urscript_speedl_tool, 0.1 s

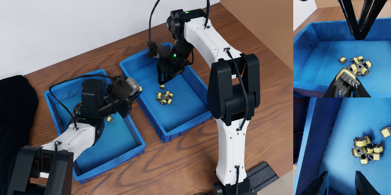R 55 689 505, -34 93 -12, 63 32 71, 25. L -36 692 459, 71 31 64, 63 14 -76, 14. Camera 834, 0 85 53, 100 0 0

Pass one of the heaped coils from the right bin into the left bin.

speedl(in_tool([-0.048, 0.017, 0.052, -0.23, -0.07, -0.21]), a=5) # right
rq_move(187) # right
speedl(in_tool([-0.044, -0.014, -0.111, 0.05, -0.19, 0.04]), a=5) # left
rq_move(231) # left
